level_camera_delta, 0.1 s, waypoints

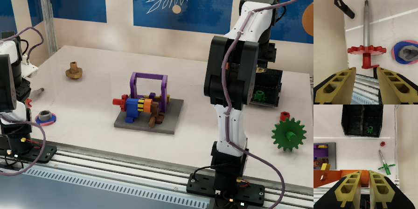R 277 515 1040, 12 88 46, 97 0 -26, 12. L -463 660 1134, -24 87 43, 88 38 -29, 42. Camera 756, 0 52 85, 100 0 0

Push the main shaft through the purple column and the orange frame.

R500500500499500500488 L498509505500500500501
